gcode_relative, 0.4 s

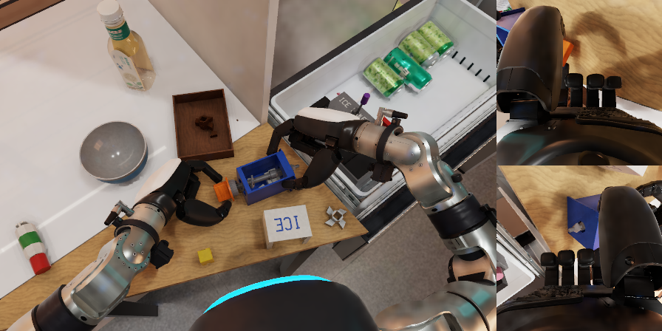R 305 -103 65, -13 92 -37, 99 14 -1, 53, tips -66 65 189, -70 136 195, -56 85 122, -74 95 117, -93 101 109. L 296 15 33, 6 -84 -54, -100 -8 1, 41, tips -25 -65 198, -26 -127 204, -29 -83 134, -49 -88 131, -70 -93 128. Camera 72 19 630, 40 -10 -91, -25 -97 0

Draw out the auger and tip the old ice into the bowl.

T1 G91 G1 X0.0 Y0.0 Z0.0 A0.0 B0.0 C0.0 S37.9
T2 G91 G1 X0.3 Y0.0 Z-1.0 A0.0 B0.0 C0.0 S43.0
